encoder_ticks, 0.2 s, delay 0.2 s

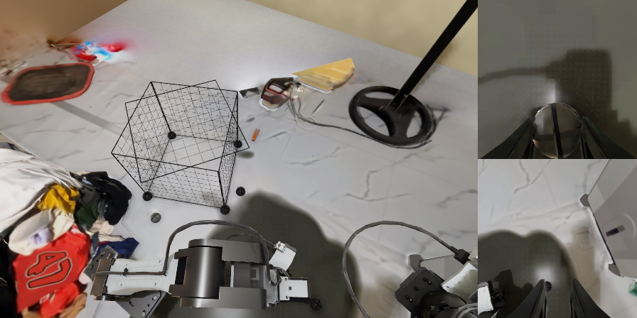R joints -12 72 66 -50 0 0, 317 -297 415, 55 -12 -83, -21 -98 0, 22. L joints -59 145 69 -3 -28 -59, 272 -67 41, 49 10 -87, 7 -99 -8, 37. Camera 113 -39 897, 44 29 -85, 55 -84 0
1912,2866,2796,1482,2052,2052,22,1377,3696,2831,2012,1731,1378,37

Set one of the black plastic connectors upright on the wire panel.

1912,2866,2796,1482,2052,2052,22,1418,3387,2682,1928,1732,1416,31
